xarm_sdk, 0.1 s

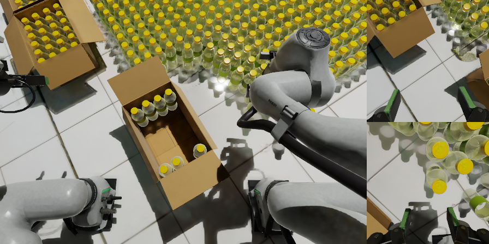R 358 -306 228, 1 1 -100, -6 -100 -1, 60. L 349 446 403, 48 1 -88, 1 -100 0, 91. Camera 59 -45 929, 28 4 -96, 1 -100 -4
right.set_servo_cartesian([357.8, -305.6, 228.5, -179.7, -0.3, -3.3])
right.set_gripper_position(559)
left.set_servo_cartesian([348.7, 445.6, 402.7, -179.9, -28.9, 0.6])
left.set_gripper_position(850)

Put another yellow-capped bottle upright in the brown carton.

right.set_servo_cartesian([370.7, -318.5, 217.8, -180.3, 0.1, -4.7])
right.set_gripper_position(562)
